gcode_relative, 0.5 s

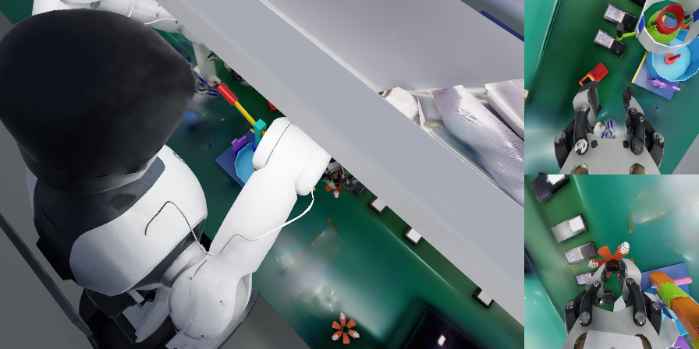R 455 -224 138, -4 -47 -88, -94 32 -13, 21. L 504 175 194, 27 -54 -80, -91 -41 -3, 41. Camera 54 -318 1131, 24 25 -94, 71 -70 0

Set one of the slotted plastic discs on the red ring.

T1 G91 G1 X13.5 Y57.6 Z23.9 A-0.8 B1.6 C13.1 S0.0
T2 G91 G1 X0.0 Y0.0 Z0.0 A0.0 B0.0 C0.0 S41.1
